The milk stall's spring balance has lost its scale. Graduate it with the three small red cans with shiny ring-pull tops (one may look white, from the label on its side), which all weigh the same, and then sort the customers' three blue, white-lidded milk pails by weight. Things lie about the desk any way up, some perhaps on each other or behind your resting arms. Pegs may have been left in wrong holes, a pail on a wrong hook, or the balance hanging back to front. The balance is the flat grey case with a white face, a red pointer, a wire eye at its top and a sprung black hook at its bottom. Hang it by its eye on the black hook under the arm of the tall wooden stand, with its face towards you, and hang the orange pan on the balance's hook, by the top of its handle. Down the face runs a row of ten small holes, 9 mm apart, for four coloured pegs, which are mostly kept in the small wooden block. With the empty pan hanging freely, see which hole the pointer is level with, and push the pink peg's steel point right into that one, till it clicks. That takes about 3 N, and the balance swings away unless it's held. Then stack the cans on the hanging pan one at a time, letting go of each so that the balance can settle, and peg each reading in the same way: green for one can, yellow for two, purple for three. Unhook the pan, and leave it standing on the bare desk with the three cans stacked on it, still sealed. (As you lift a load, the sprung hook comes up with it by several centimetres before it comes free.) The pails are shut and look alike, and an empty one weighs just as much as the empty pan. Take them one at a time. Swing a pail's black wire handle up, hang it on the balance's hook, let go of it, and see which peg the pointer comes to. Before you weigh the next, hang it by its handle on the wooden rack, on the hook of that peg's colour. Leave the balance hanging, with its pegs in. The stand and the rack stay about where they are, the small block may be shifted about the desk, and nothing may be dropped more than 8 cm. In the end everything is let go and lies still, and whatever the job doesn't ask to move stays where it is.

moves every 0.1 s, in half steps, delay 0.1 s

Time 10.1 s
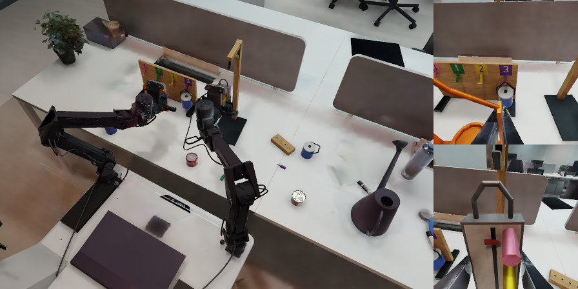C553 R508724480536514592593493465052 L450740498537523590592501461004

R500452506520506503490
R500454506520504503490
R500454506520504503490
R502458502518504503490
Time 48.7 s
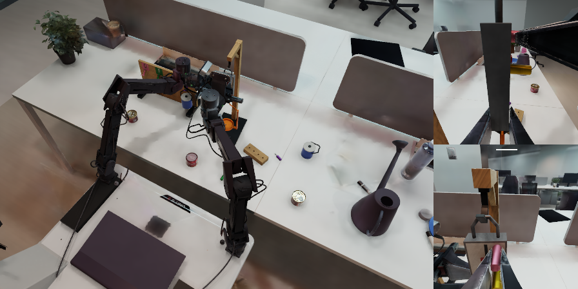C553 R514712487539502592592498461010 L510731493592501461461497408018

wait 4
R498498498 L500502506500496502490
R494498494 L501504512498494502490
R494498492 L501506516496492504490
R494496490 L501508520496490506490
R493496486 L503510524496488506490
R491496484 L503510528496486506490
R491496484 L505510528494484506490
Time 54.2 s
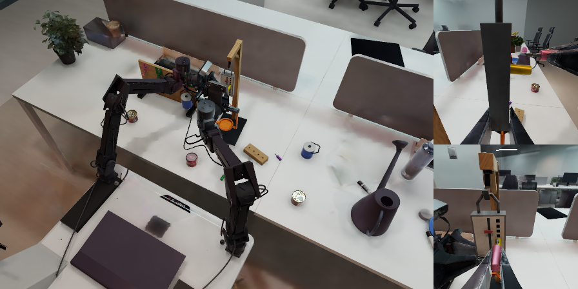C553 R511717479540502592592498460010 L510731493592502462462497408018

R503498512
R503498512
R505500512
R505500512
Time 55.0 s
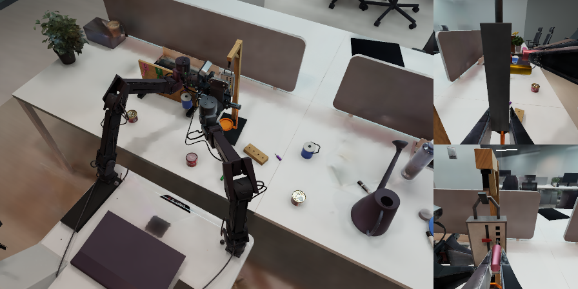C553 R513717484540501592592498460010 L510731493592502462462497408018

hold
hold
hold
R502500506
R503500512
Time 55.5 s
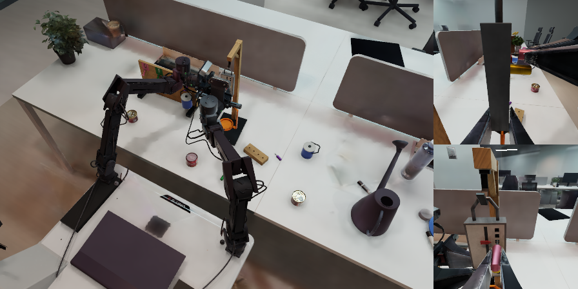C553 R513717485540501592592498460010 L510731493592502462462497408018

R503500512
R503502512
R503500516
R503502514
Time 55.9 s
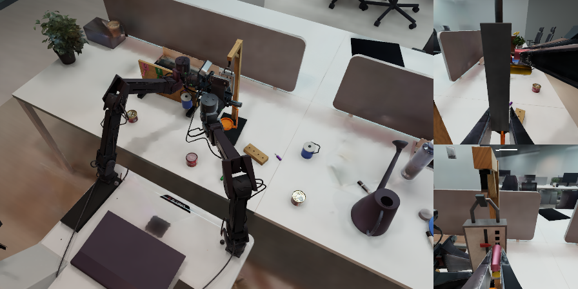C553 R513716487540502592592498460010 L510731494593502463463497407018

R502502508 L500500496
R500502506
R498502506
R498502504
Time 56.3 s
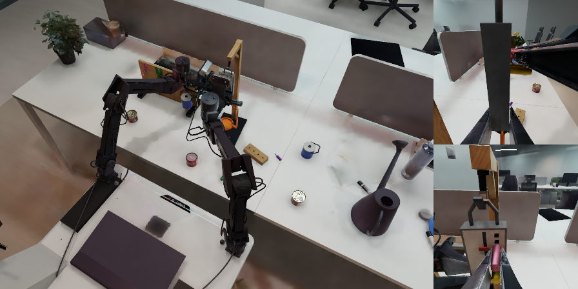C553 R514716488540502592592498460010 L510730494593502463463497407018

R500502504
R498502504
R498502504
R498502502 L500502496
L500502496
L500502496
L500500496
L500502496
L500502496
R498502502500498500514 L500502496500502500522
R498502502500498500510 L500502496500502500522
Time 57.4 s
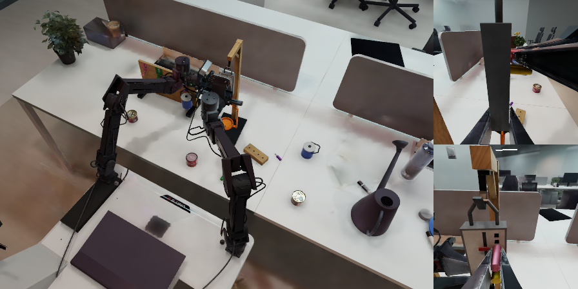C553 R514716488540502592592498460011 L510730494593502463463497407020

R498502500500498500507 L500500496502502500516
R506496494 L499500512
R506496494 L499500514502494498500
R506496494 L499498512
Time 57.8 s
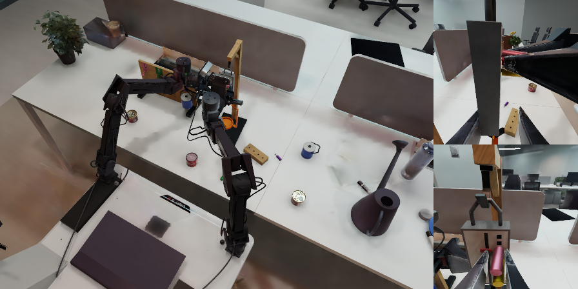C553 R514717489537502593593498463020 L510731492592502460460496409038

R504496496 L500498510
R502494496 L500502506
R500496498
R500496498
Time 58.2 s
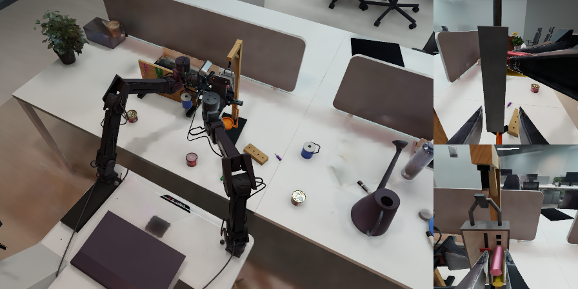C553 R514717489538502592592498462020 L510730493592501462462497408038

hold
hold
hold
hold
R489500476 L474502511500498500536
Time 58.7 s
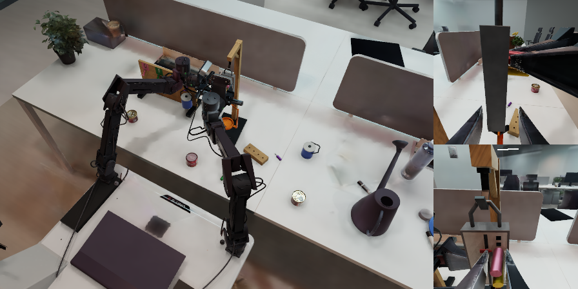C553 R514717488538502592592498462020 L510730493592501462462497408038

R480500451 L445502522500496502536
R484496459 L451494518500498500522
R508488458 L456496506500492500505
R526488447 L452512498498484502500
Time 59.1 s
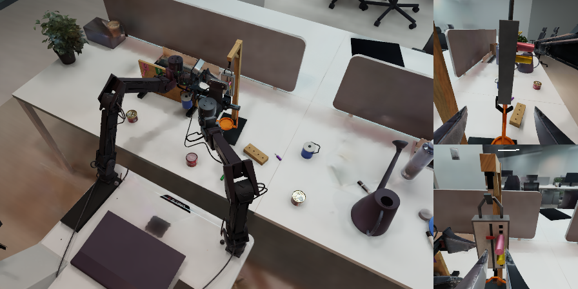C553 R511716481538501593593499462020 L502732497594502466466495406073

R530486443 L450514506498478502500
R536486450 L455510512500474502500
R544490452 L462512506498474502500
R546488454 L464514504498474502500
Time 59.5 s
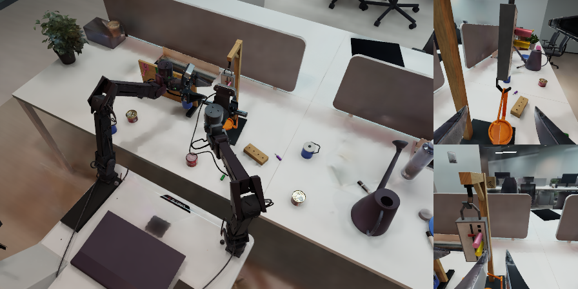C553 R518711470539500592592500461020 L493736498598504479480492402074

R544486456 L456518506498468504500
R542490458494498500500 L448524510496460504500
R523500475494498500500 L446526510496458506500
R504508494494496500500 L445528512496458506500
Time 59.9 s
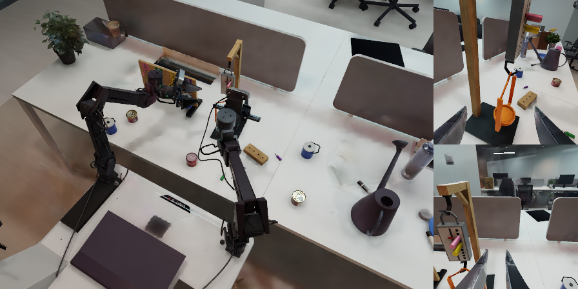C553 R528706460540500591591500460020 L484742498600508501502488401074

R494516506494496498500 L443528512496458506500
R496512506 L441528511496458506500
R498508504 L443528512496458504500
R498506504 L443528512496458504500
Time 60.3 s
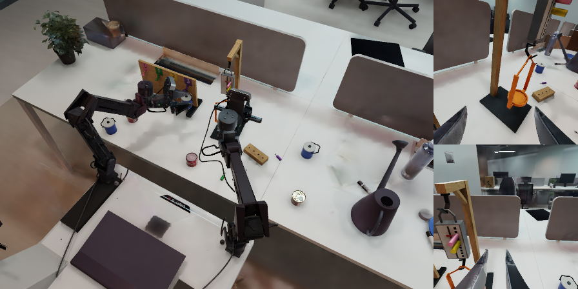C553 R528707460539501592592499461020 L473749499595514527529486405074

R498506504 L441530511496458506500
R498504504 L442528509496458506500
L442532509494460506500
L442536509492460508500
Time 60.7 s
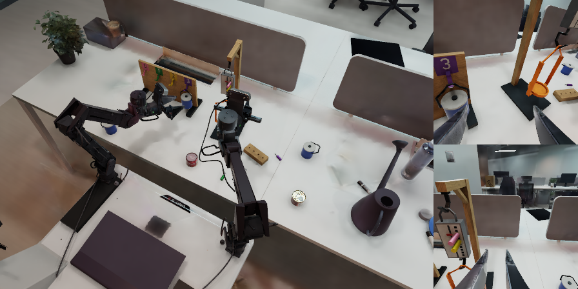C553 R528708460539501592592499461020 L461755501583519552555485418074

L442538509492458508500
L440538507492458508500
L438538507494458508500
L438538507494458508500
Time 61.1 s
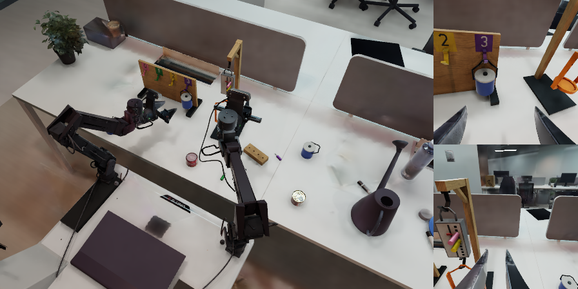C553 R528708460539502592592499461020 L449762502566525571575485436074

L438538507492458508500
L438538507492456506500
L438538507492456508500
L436538507492458508500
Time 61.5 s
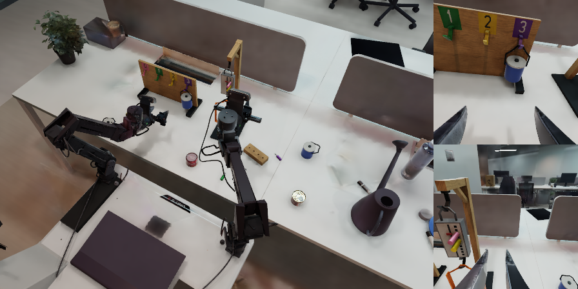C553 R528708460539502592592499461020 L438769503543531585590487459074

L436538505494458508500
L436542503492458508500
L436540505492456508500
L436538505492456508500
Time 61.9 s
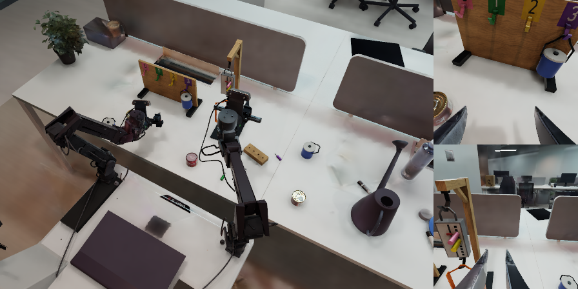C553 R528708460539502592592499461020 L425777504514537592599491489074

L434540503494456508500
L436536501494458508500
L458520500496472504500
L462518502498476504500
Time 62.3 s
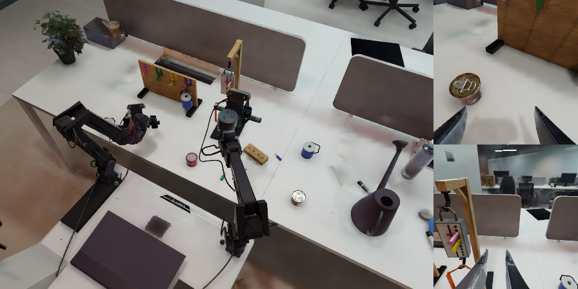C553 R528708460539502592592499461020 L415783504492541591599495510074

L462522502496474506500
L462520502496474506500
L472512501498482504500
L474512499498484504500
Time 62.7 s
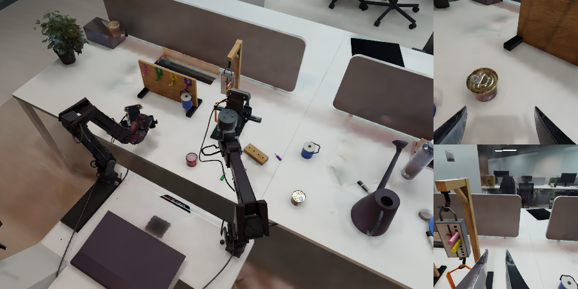C553 R528708460539502592592499461020 L409786505479542588597498524074

L476512499498484504500
L478510499498486504500
L480508499498488504500
L480508499498488506500
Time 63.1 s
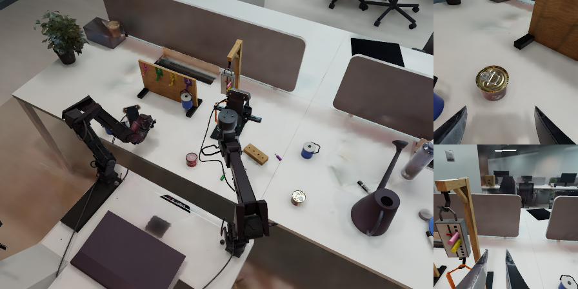C553 R528708460539502592592499461020 L406788505472543586595498532074

L478510497498488506500
L478510497498488506500
L484506497498492504500
L490502498500496504500
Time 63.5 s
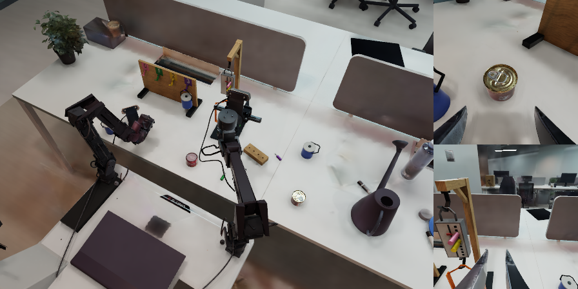C553 R528708460539502592592499461020 L403790505466544583593500537074

L494500498
L494500498
L494500498
L494500498
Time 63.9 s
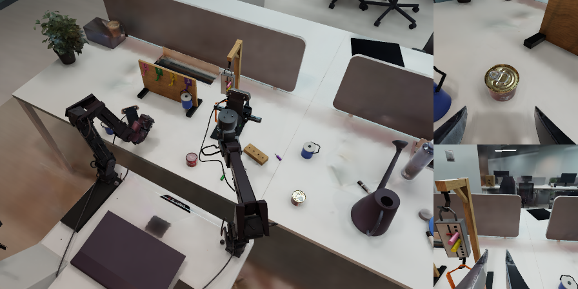C553 R528708460539502592592499461020 L403790505466544583592500538074

L496500498
hold
hold
hold
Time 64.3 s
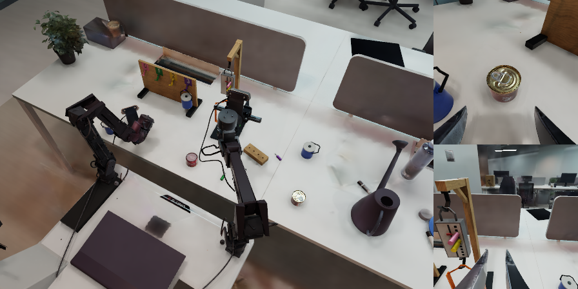C553 R528708460539502592592499461020 L403789505465543583592500539074

L493512524
L488522542
L496520548
L507506534502504494500
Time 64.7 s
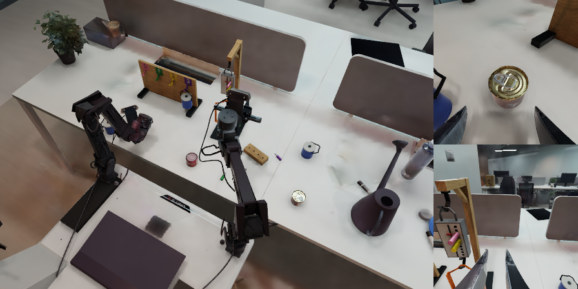C553 R528708460539502592592499461020 L400793508462544582591503541074

L505504528502504494500
L499508526
L499510526
L503504524
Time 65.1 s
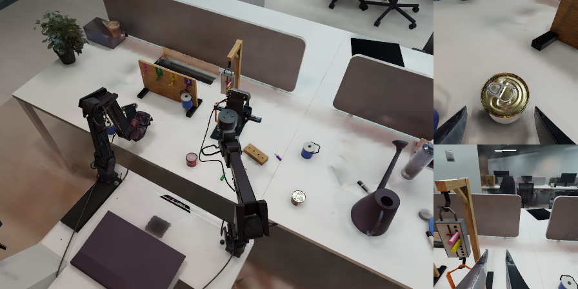C553 R528708460539502592592499461020 L399795513463544582591502541074

L503504520
L501504518
L503504518
L503502518
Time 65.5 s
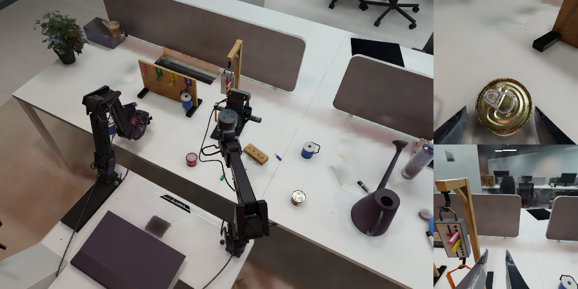C553 R528708460539502592592499461020 L397797516463544582591502541074

L503502516
L506500510
L508498506
L508496506
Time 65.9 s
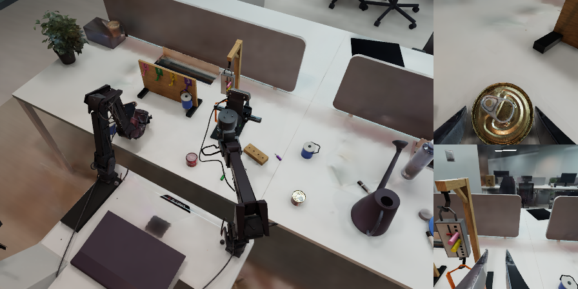C553 R528708460539502592592499461020 L397797518463544582591501541074

L508498504
L506498504
L504498502
hold
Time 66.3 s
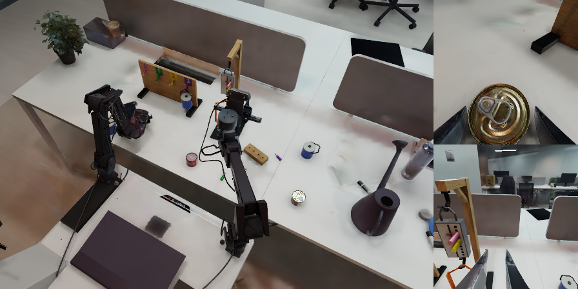C553 R528708460539502592592499461020 L398797518464544582592501540074

L502498502500500500460
L500498502500500500460
L500500500500500500460
L500500500500500500460
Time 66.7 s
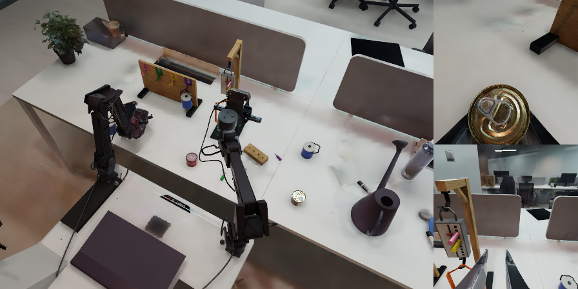C553 R528708460539502592592499461020 L398797519465544583592500539052

L500500500500500500460
L500500500500500500460
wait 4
L506472496
L512442495500502500490
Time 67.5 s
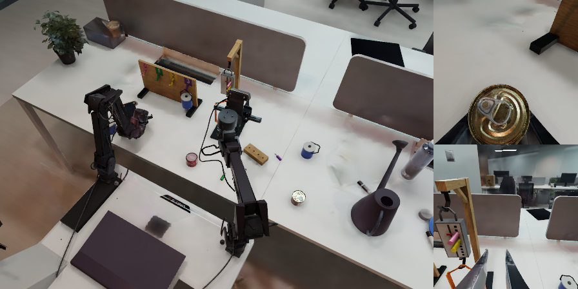C553 R528708460539502592592499461020 L398796518465544582592501539052

L537450486502504500490
L555478474500506502490
L564492467498508504490
L539488480
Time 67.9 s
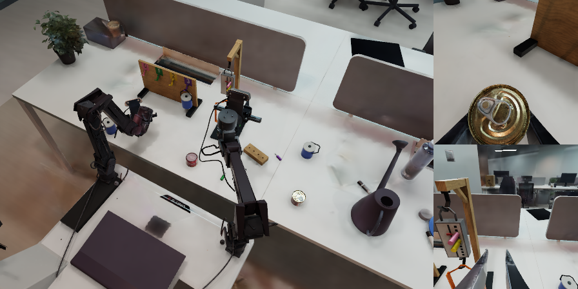C553 R528708460539502592592499461020 L407790515470545584594501533052

L539486482502500500490
L549484478502502500490
L563484473502506500490
L539488482
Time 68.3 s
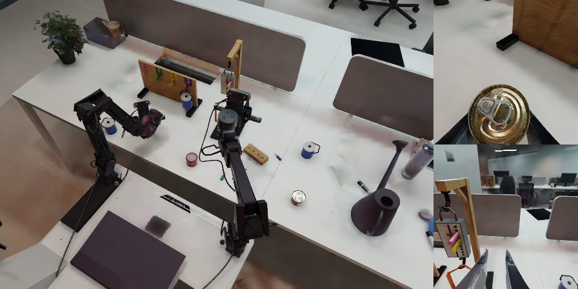C553 R528708460539502592592499461020 L420787510476545586596501527052

L537488482504500502490
L549486478504502502490
L563484473502506502490
L539488482
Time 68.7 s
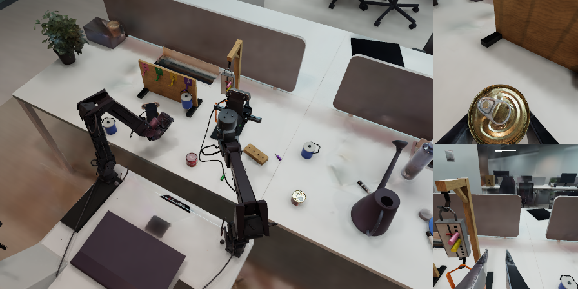C553 R528708460539502592592499461020 L429786507480545587597500522052

L535488481504502504490
L547486478504504504490
L563482473504506502490
L539486482
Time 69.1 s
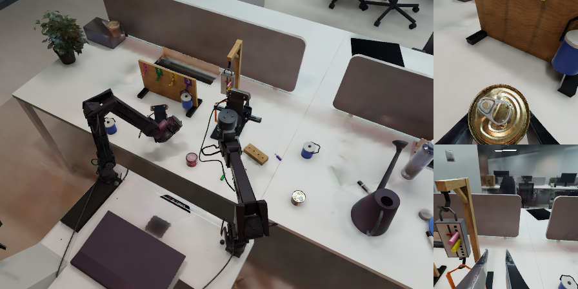C553 R528708460539502592592499461020 L440784502485545588599501517052

L537486482504502502490
L547484478506504504490
L563482473506506502490
L539486484506502502490
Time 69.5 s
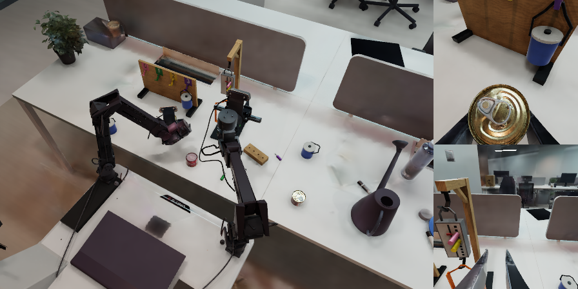C553 R528708460539502592592499461020 L451783498489545589599500512052

L537484484506502504490
L549482480506504504490
L563480473506508502490
L539484484506504502490
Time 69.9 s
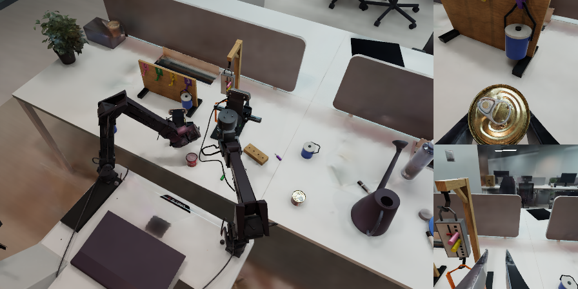C553 R528708460539502592592499461020 L462781493494545589600500507052

L539484486506502504490
L551482482506504504490
L563480475506508502490
L539484482506504502490
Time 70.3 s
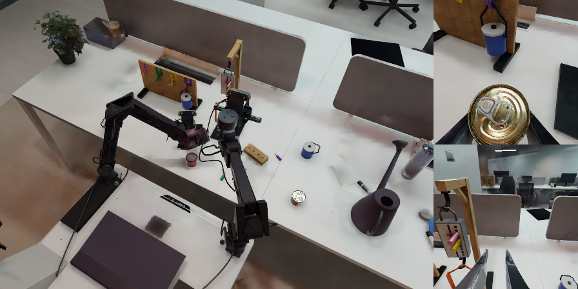C553 R528708460539502592592499461020 L473780489498546589600501501052

L539484484506504502490
L551482480506506504490
L565478475506508502490
L541482484508504502490
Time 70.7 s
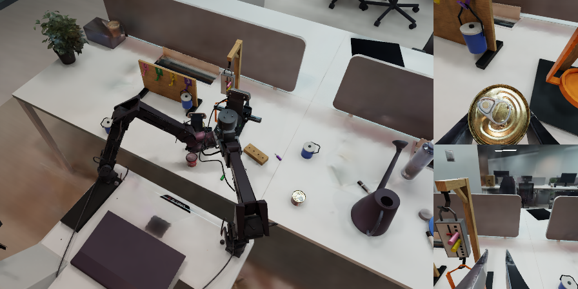C553 R528708460539502592592499461020 L483778485503546589600500496052

L539484484508504504490
L547482482508504504490
L551480480506506502490
L541482484506506502490
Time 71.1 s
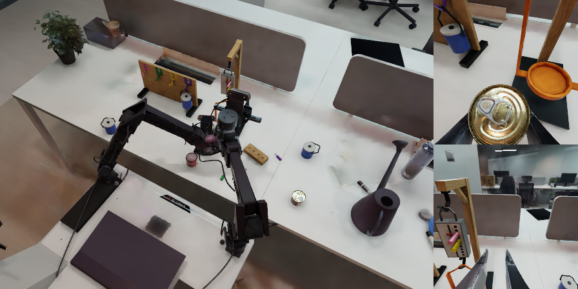C553 R528708460539502592592499461020 L494777480508545589600501491052

L520486493506502502490
L518488495506502502490
L520488493506502502490
L520488493506502502490
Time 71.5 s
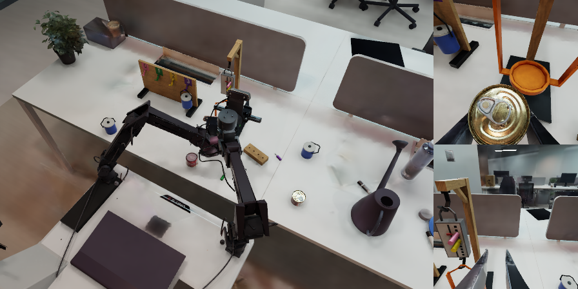C553 R528708460539502592592499461020 L500776478510545589599500488052

L514488493506502504490
L512488497506500504490
L510488496
L510488496506500502490
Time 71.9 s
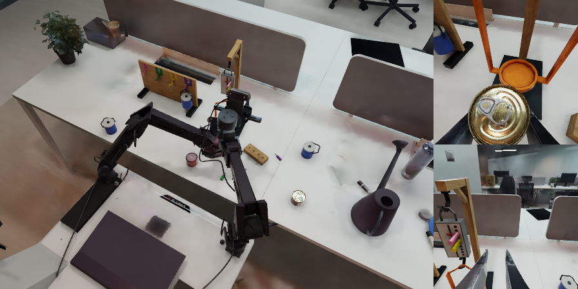C553 R528708460539502592592499461020 L503775477512545588599501486052

L510488496
L508488498
L502490500
L498490502
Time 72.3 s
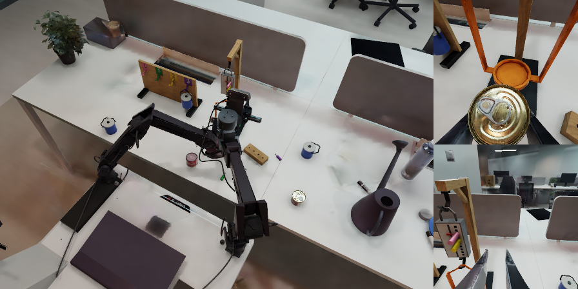C553 R528708460539502592592499461020 L506775476512545588599502485052

L498490502
L498488502
L498492502
L498496502
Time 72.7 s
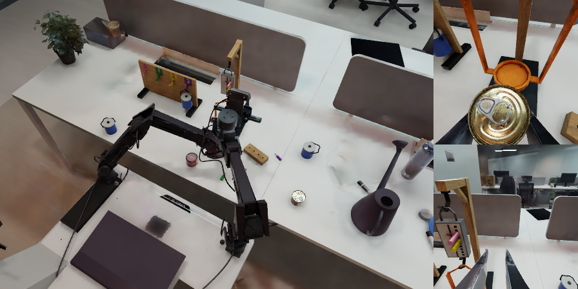C553 R528708460539502592592499461020 L505774476512544589599503486052

hold
hold
hold
hold
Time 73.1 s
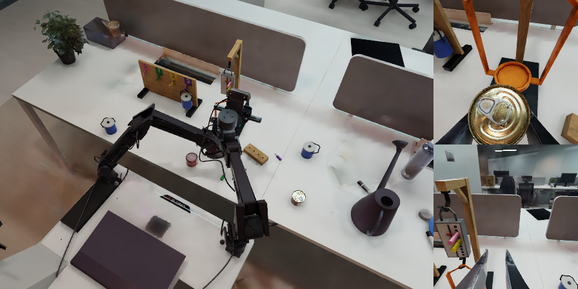C553 R528708460539502592592499461020 L505774476511543590599503486052

L509496524
L520492551
L529494569
L531500567
L524506541496506500490
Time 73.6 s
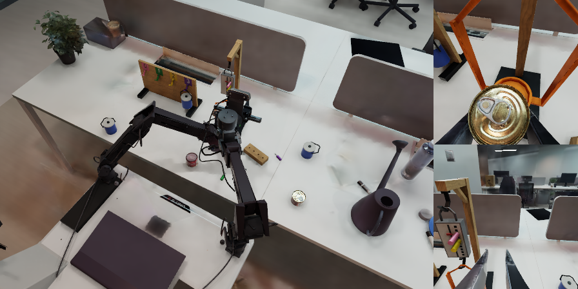C553 R528708460539502592592499461020 L508773486509542590599503488052

L523508527496506500490
L523508529496506498490
L521508529496504498490
L515514517
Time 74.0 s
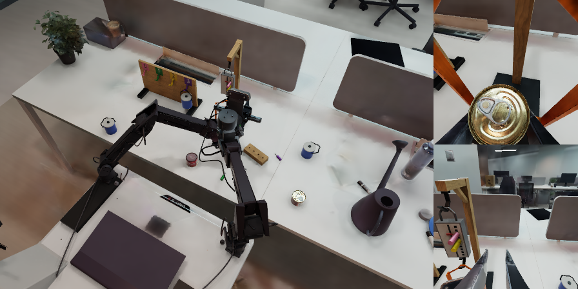C553 R528708460539502592592499461020 L511774492510542590599504487052

L510520504
L510524496496504498490
L508518496
L508516496
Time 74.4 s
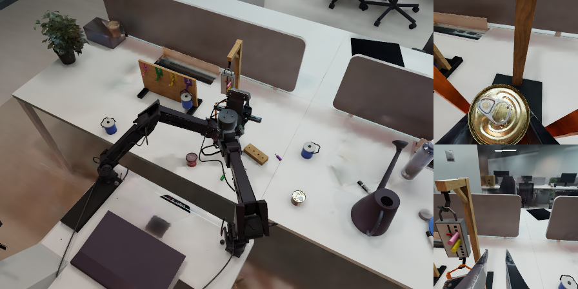C553 R528708460539502592592499461020 L512777494510542590599504487052

L506516498
L506520498
L506522498
L506518498
